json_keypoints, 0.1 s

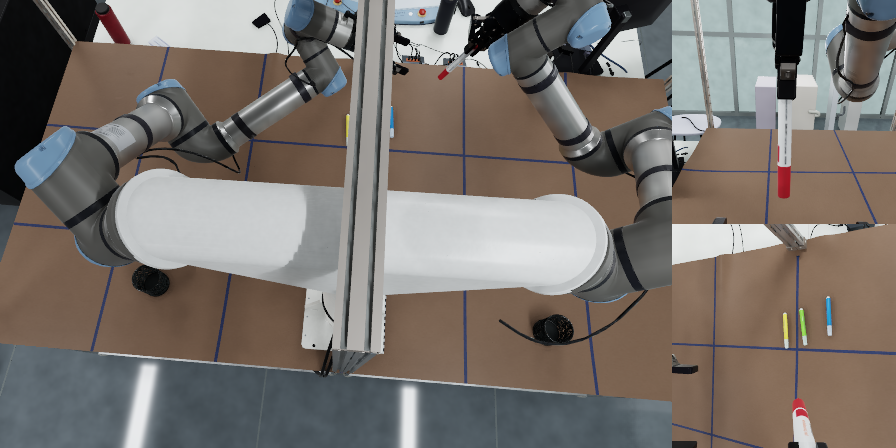R 561 -262 604, 0 43 -90, -1 -90 -43, 16. L 562 -113 559, -1 -91 -42, -100 2 -1, 87. Camera -243 18 1522, 33 2 -94, 7 -100 0
{"right": {"points": [560.3, -313.4, 712.5, 560.7, -245.9, 611.7, 560.5, -278.7, 596.2]}, "left": {"points": [563.0, -4.5, 609.8, 507.9, -112.4, 558.7, 615.2, -114.1, 559.3]}}

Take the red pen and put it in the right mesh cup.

{"right": {"points": [560.0, -312.8, 713.1, 560.6, -252.5, 608.8, 560.5, -270.6, 600.3]}, "left": {"points": [563.6, -3.8, 609.3, 508.5, -111.7, 558.0, 616.1, -113.1, 558.2]}}
